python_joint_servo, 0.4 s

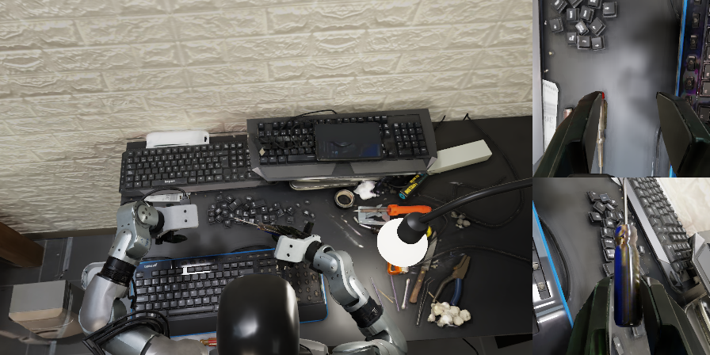R joints -29 -30 19 -29 -12 30 43, 312 -24 77, 59 70 -41, 77 -33 55, 18. L joints -72 77 -44 3 -16 28 -80, 316 194 101, 19 -37 -91, -98 -8 -17, 39. Camera -49 -10 1014, 48 1 -88, -2 -100 -2
right.servo_j([-0.511, -0.524, 0.326, -0.510, -0.218, 0.519, 0.746])
right.gripper.move(0.018)
left.servo_j([-1.262, 1.352, -0.762, 0.045, -0.284, 0.490, -1.390])
left.gripper.move(0.039)

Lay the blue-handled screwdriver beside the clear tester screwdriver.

right.servo_j([-0.700, -0.510, 0.527, -0.416, -0.334, 0.357, 0.754])
right.gripper.move(0.000)
left.servo_j([-1.535, 1.211, -0.841, -0.340, -0.385, 1.084, -1.308])
left.gripper.move(0.040)
